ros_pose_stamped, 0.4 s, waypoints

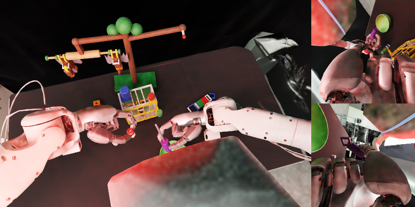R 280 -31 157, -63 77 -14, -71 -49 50, 23, tips -43 -82 196, -40 -112 197, -23 -78 100, -3 -80 92, 15 -86 82. L 327 70 252, -55 -58 -60, 82 -48 -29, 13, tips -39 89 191, -39 111 192, -19 78 98, 0 79 93, 19 85 82. Camera 190 34 806, 35 -10 -93, -27 -96 0
right_pose: {position: {x: 0.2799, y: -0.0314, z: 0.1566}, orientation: {x: -0.573, y: 0.490, z: 0.647, w: 0.118}}
right_gripper: {position: 0.0225}
right_thumb: {thumb_x: -0.0425, thumb_y: -0.0817, thumb_z: 0.1959}
right_index: {index_x: -0.0396, index_y: -0.1117, index_z: 0.1966}
right_middle: {middle_x: -0.0228, middle_y: -0.0782, middle_z: 0.1002}
right_ring: {ring_x: -0.0028, ring_y: -0.0800, ring_z: 0.0922}
right_little: {little_x: 0.0151, little_y: -0.0861, little_z: 0.0816}
left_pose: {position: {x: 0.3270, y: 0.0703, z: 0.2516}, orientation: {x: 0.743, y: 0.500, z: -0.435, w: 0.094}}
left_gripper: {position: 0.0128}
left_thumb: {thumb_x: -0.0395, thumb_y: 0.0891, thumb_z: 0.1908}
left_index: {index_x: -0.0390, index_y: 0.1107, index_z: 0.1925}
left_middle: {middle_x: -0.0190, middle_y: 0.0783, middle_z: 0.0983}
left_ring: {ring_x: 0.0005, ring_y: 0.0793, ring_z: 0.0925}
left_little: {little_x: 0.0190, little_y: 0.0853, little_z: 0.0817}

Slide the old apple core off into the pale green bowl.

right_pose: {position: {x: 0.2978, y: -0.1416, z: 0.1661}, orientation: {x: -0.577, y: 0.490, z: 0.643, w: 0.116}}
right_gripper: {position: 0.0000}
right_thumb: {thumb_x: -0.0427, thumb_y: -0.0812, thumb_z: 0.1961}
right_index: {index_x: -0.0395, index_y: -0.1114, index_z: 0.1965}
left_pose: {position: {x: 0.2824, y: -0.0002, z: 0.1812}, orientation: {x: 0.863, y: 0.354, z: -0.355, w: 0.058}}
left_gripper: {position: 0.0000}
left_thumb: {thumb_x: -0.0395, thumb_y: 0.0890, thumb_z: 0.1908}
left_index: {index_x: -0.0388, index_y: 0.1100, index_z: 0.1922}
